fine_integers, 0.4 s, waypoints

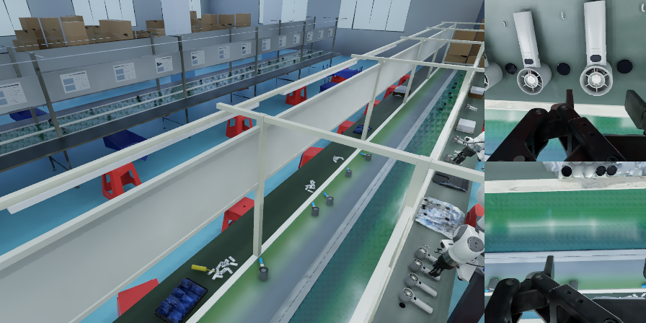R 345 -273 393, 45 1 -89, 2 100 2, 88. L 271 659 181, 26 -25 -93, 17 96 -21, 56. Camera 415 2119 1449, 54 -68 -49, -78 -62 0
34507,-27326,39254,387,26742,246,8760,27068,65911,18121,1983,28364,-3437,5603

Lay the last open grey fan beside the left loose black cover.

34507,-27325,39258,386,26741,246,8760,26570,65936,18213,1747,28653,-3682,5635
